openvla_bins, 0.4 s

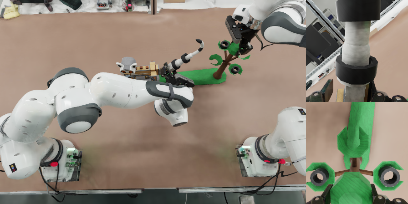R 406 -263 895, 0 35 94, -24 -91 34, 59. L 93 -197 1017, -9 -84 53, 79 27 55, 57. Camera 1032, -1 -35 -94

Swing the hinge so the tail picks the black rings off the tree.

129 128 128 127 96 43 54 117 127 118 136 175 100 166
